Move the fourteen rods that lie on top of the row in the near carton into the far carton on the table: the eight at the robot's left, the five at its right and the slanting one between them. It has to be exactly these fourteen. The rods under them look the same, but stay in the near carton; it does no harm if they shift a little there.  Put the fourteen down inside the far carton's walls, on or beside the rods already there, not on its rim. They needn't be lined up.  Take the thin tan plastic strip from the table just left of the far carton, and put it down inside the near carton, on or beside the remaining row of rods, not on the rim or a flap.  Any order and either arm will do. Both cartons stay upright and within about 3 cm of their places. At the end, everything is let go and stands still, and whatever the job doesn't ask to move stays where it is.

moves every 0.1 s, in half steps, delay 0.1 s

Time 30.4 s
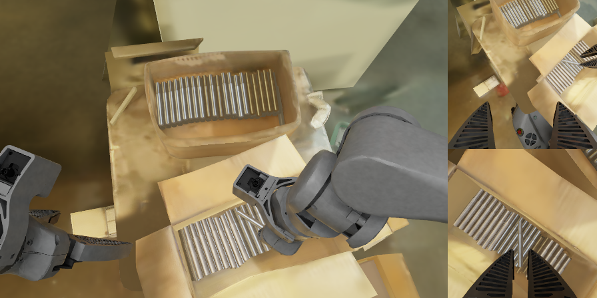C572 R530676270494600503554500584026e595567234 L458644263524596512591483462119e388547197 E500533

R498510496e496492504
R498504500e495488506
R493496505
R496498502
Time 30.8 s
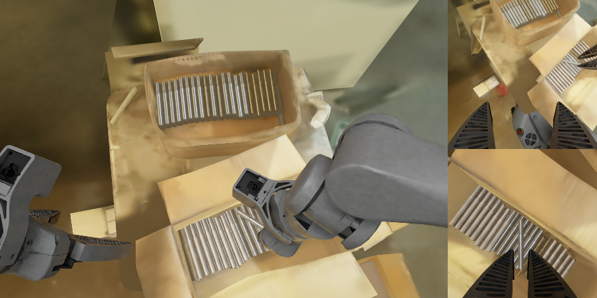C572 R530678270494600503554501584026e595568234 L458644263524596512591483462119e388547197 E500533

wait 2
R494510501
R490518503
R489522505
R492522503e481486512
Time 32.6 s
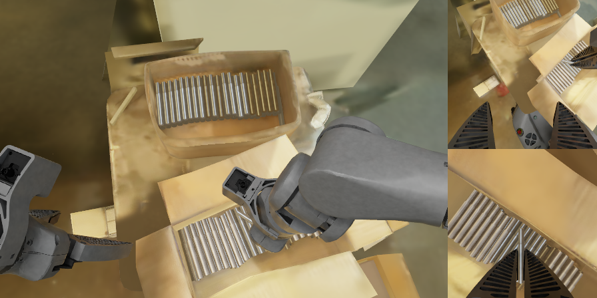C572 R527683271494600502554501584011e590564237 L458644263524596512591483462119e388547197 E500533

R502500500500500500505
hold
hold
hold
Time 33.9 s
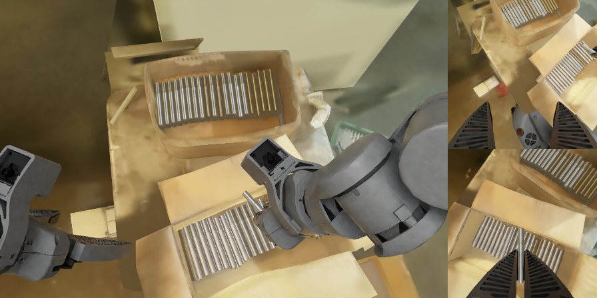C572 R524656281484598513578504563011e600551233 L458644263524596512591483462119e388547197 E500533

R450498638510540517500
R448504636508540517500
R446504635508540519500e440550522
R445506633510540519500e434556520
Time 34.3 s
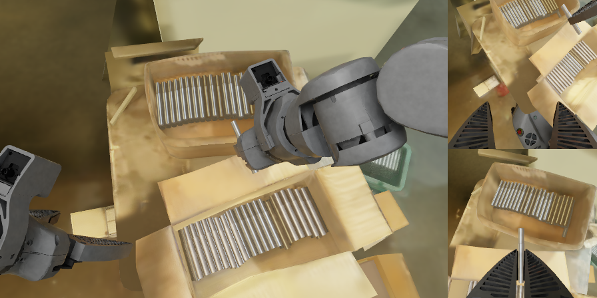C572 R514654311478594527592511539011e591556237 L458644263524596512591483462119e388547197 E500533

R453520626508542517500
R454544598505532513500
R457568572503522510500
R465590533501510506500
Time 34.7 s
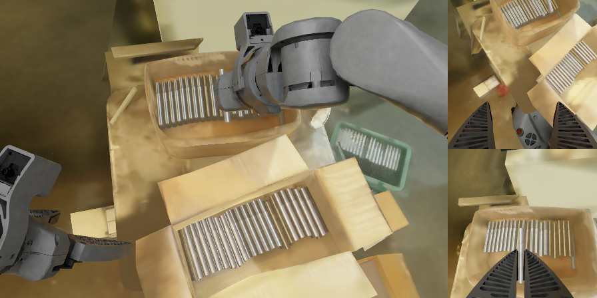C572 R507662332477590537597518517011e577566240 L458644263524596512591483462119e388547197 E500533

R473600507
R482582496e449554487
R486556497e459542488
R491532491498500500514
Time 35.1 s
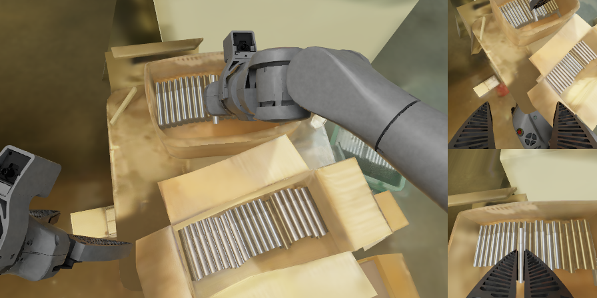C572 R504677335477590538597519515011e567575239 L458644263524596512591483462119e388547197 E500533

R493512491498498500508
R494500497
R496500498
R496500496
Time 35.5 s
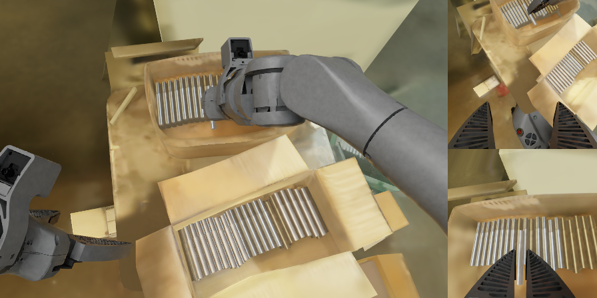C572 R503678334477590537597519516018e565577238 L458644263524596512591483462119e388547197 E500533

R496500496
R500500500
hold
hold
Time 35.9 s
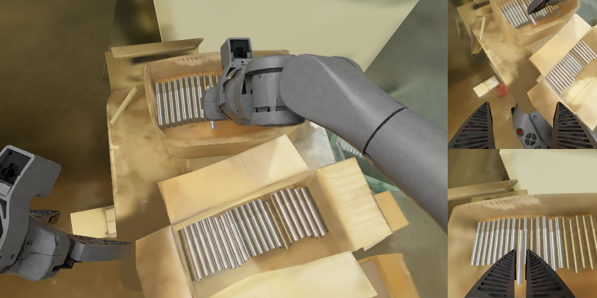C572 R503678334477590537597519516018e565577238 L458644263524596512591483462119e388547197 E500533

R496502498
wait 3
R501486494498498502500
R503474488496498502500
R514438479491494505500
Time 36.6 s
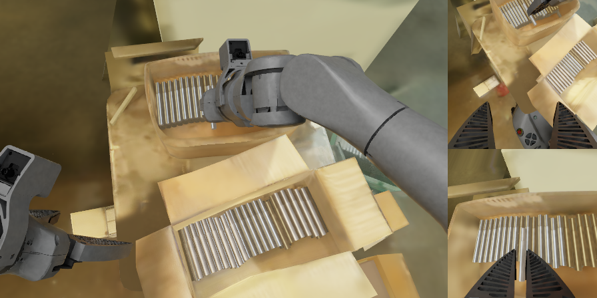C572 R503677332475590535597520517018e568575238 L458644263524596512591483462119e388547196 E500533

R518412466485490507500
R535418435483486508500
R544436402481484510500
R558466383481486510500e611496471
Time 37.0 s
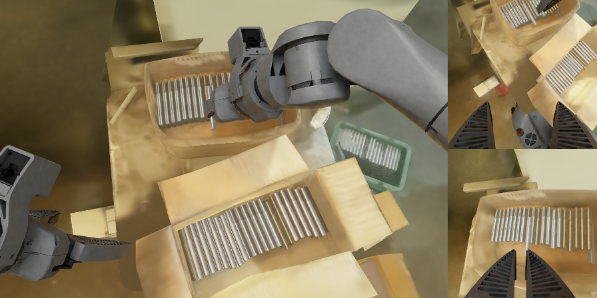C572 R506663317467592521593528525018e580569238 L458644263524596512591483462119e388547196 E500533

R560484379481486510500e603512460
R566512364479486508500
R560508365479486508500
R554500367479486510500
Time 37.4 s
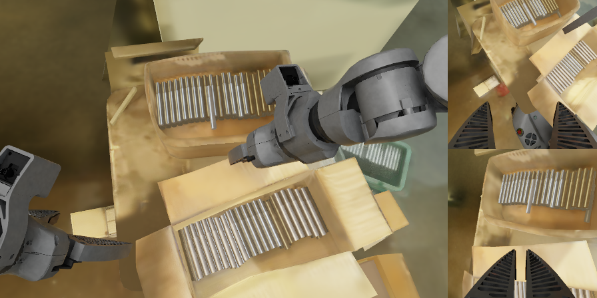C572 R517661291459591505587537531018e599569231 L458644263524596512591483462119e388547196 E500533

R553500369479486510500
R538522383481488508500
R524546402485490507500
R496572439492494503500
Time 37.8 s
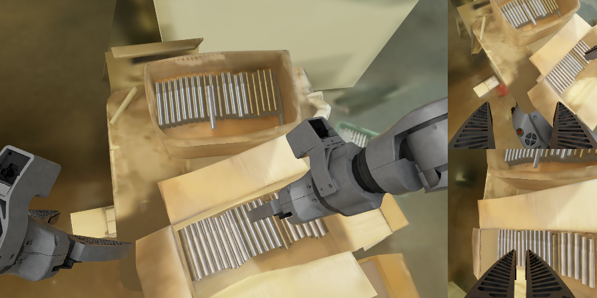C572 R523665268454588489582547534018e608572224 L458644263524596512591483462119e388547196 E500533

R477586472
R471566491
R480546494
R492524497
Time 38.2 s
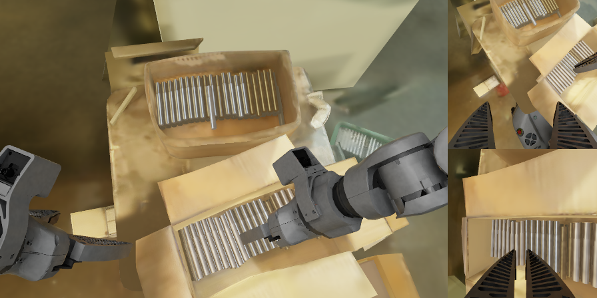C572 R520677265454588488581547534018e607577222 L458644263524596512591483462119e388547197 E500533

R498512498
R502506500
R502504500
R502504500
R502504502
hold
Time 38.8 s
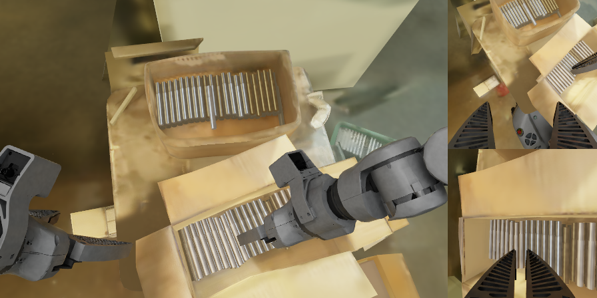C572 R519678264454588487581548534018e607578223 L458644263524596512591483462119e388547197 E500533

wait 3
R494508503
R487518505
R487522505
R488520503
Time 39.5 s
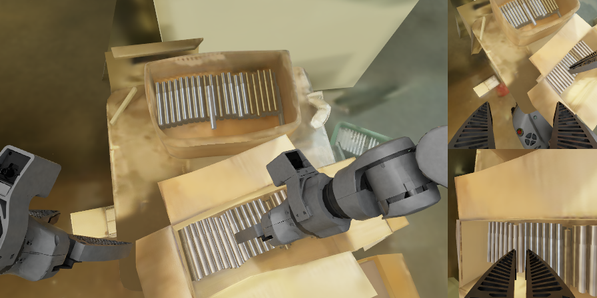C572 R518681265454588488581547534018e605579223 L458644263524596512591483462119e388547197 E500533

R490514503
R492512501
R496510502
R498508500
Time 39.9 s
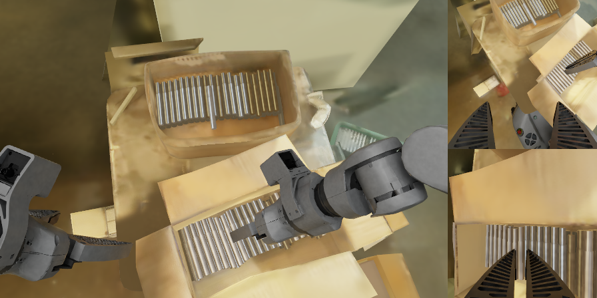C572 R516683266454588488581547534018e603580224 L458644263524596512591483462119e388547197 E500533

R498504498500500500495
R500504498500500500495
R500504498500500500492
R502502498498500500493
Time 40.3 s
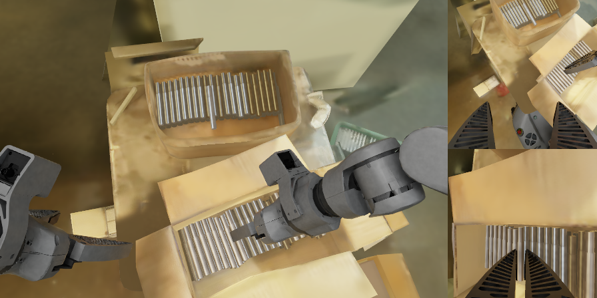C572 R516683266454588488581548534012e603581224 L458644263524596512591483462119e388547197 E500533

R502502498498500500495
R502502496500500500495
R502502496500500500495
R502502498500500500495
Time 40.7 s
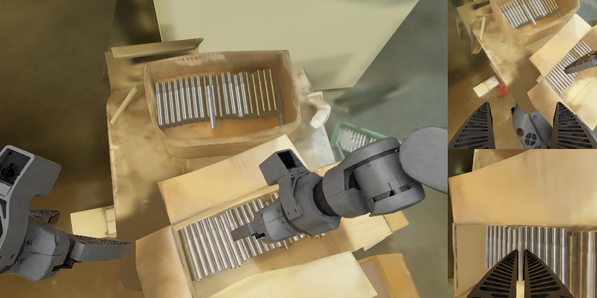C572 R516683266453588488581548533010e603581224 L458644263524596512591483462119e388547197 E500533

R502502498500500500505
hold
R506486497
R511470495
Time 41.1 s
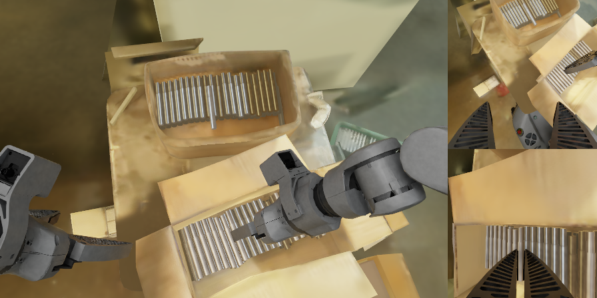C572 R516683266454588488581548533010e604579224 L458644263524596512591483462119e388547197 E500533

R522430496500502500500
R532398499502504500500
R537380516513510495500
R535374528521514492500
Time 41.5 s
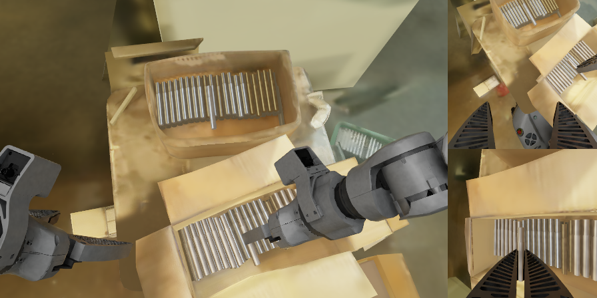C572 R522667264456589491583545532010e610573222 L458644263524596512591483462119e388547197 E500533

R510410581523518492500
R487448627523520492500
R465474645523518492500
R455486646521516492500e428512557
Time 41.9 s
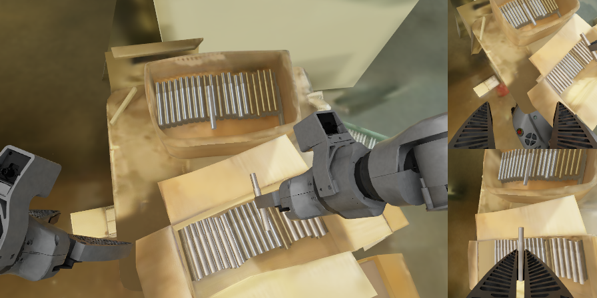C572 R523656285462592510590534527010e610568224 L458644263524596512591483462119e388547197 E500533

R455494650521516490500e416516558
R454504640519516490500
R454500642521516492500
R454496644521516492500
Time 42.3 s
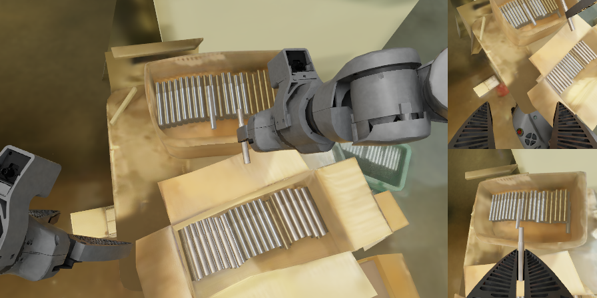C572 R516656315472592527595523520010e593570234 L458644263524596512591483462119e388547197 E500533

R452524614517512494500
R455556584513508495500
R464584541
R471596513
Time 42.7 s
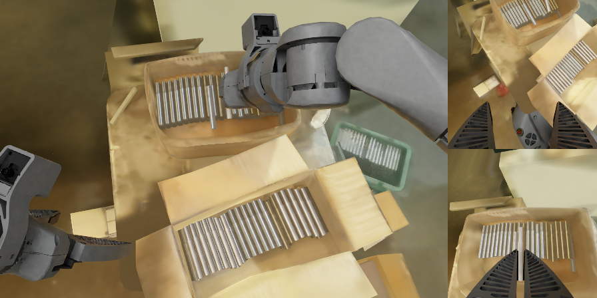C572 R509666333477590537597518515010e576574238 L458644263524596512591483462119e388547197 E500533

R480576500
R486552499e465534490
R490522501500500502514e479520494
R493514491498498502509
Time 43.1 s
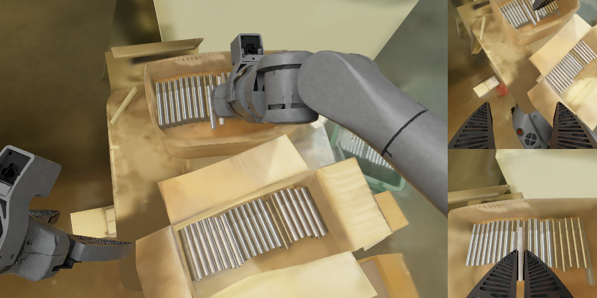C572 R507678334478590537597518515014e568579237 L458644263524596512591483462119e388547197 E500533

R494500497
hold
hold
hold
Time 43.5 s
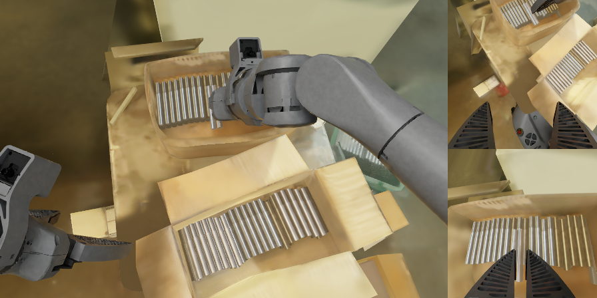C572 R507678334477590537597518516019e569580237 L458644263524596512591483462119e388547197 E500533

R501486494498498502500
R503472490496498504500
R508438477491494505500
R514412463485490507500
R525418430483486510500
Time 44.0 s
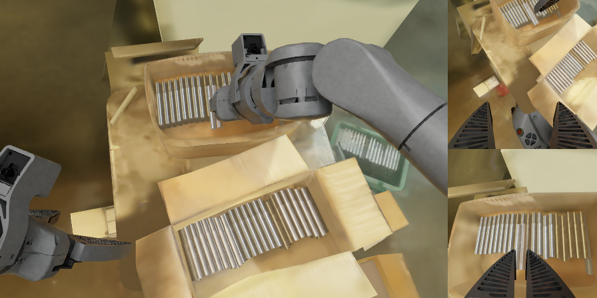C572 R508668327472592529595523519019e575577237 L458644263524596512591483462119e388547196 E500533

R532436399481484512500
R544470378481484510500e600508468
R543488374483486508500e593518459
R544512358479486508500
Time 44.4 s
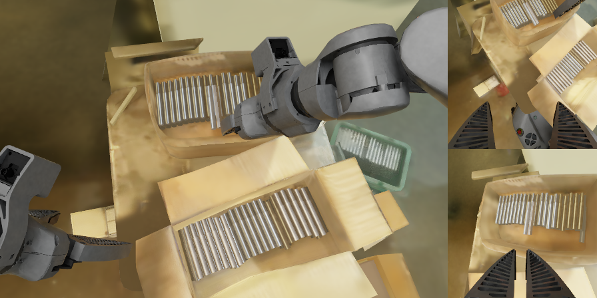C572 R513660304463592514591533527019e591574233 L458644263524596512591483462119e388547196 E500533

R542506362479486510500
R540500365479486510500
R538500363479486510500
R522522382483486510500
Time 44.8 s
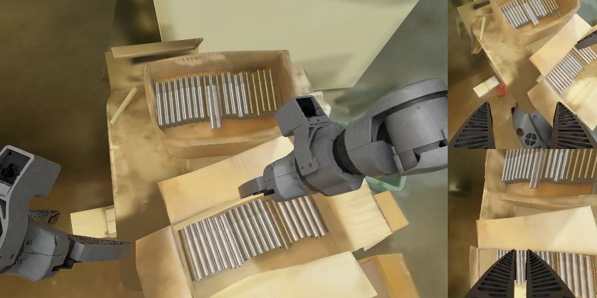C572 R521661276456590496585543532019e605576225 L458644263524596512591483462119e388547196 E500533

R508544398485488509500
R490570437492494503500
R473582473
R469562491
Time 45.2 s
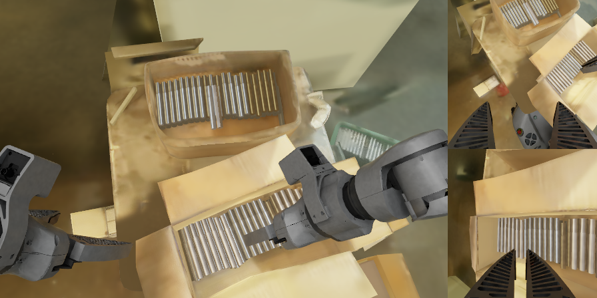C572 R520673263454588488582547534019e608581220 L458644263524596512591483462119e388547196 E500533

R474540495
R486520503
R494506503
R498500504
